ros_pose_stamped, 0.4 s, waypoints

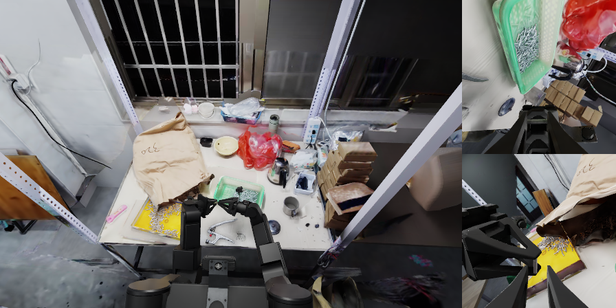R 500 46 175, 22 98 -1, 78 -18 -60, 19. L 499 76 180, 57 -63 -52, 59 -13 80, 20. Camera -109 -54 1225, 67 4 -74, 5 -100 -2
right_pose: {position: {x: 0.5003, y: 0.0459, z: 0.1754}, orientation: {x: -0.666, y: -0.247, z: -0.381, w: 0.592}}
right_gripper: {position: 0.0190}
left_pose: {position: {x: 0.4991, y: 0.0755, z: 0.1798}, orientation: {x: 0.746, y: 0.453, z: 0.090, w: 0.479}}
left_gripper: {position: 0.0196}

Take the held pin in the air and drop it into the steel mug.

right_pose: {position: {x: 0.4975, y: 0.0473, z: 0.1766}, orientation: {x: -0.664, y: -0.248, z: -0.382, w: 0.592}}
right_gripper: {position: 0.0205}
left_gripper: {position: 0.0172}
